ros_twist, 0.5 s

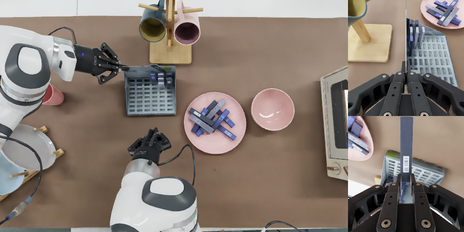R 473 64 117, 61 -9 -79, -19 95 -26, 18. L 683 157 132, 1 -77 -63, -100 -1 0, 3. Camera 439 -1 854, 12 0 -99, -1 -100 0

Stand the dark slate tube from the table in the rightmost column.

right_twist: {linear: {x: -0.009, y: 0.006, z: 0.047}, angular: {x: -0.29, y: -0.64, z: 0.14}}
right_gripper: {position: 0.000}
left_twist: {linear: {x: 0.000, y: 0.000, z: 0.000}, angular: {x: 0.00, y: 0.00, z: 0.00}}
left_gripper: {position: 0.000}
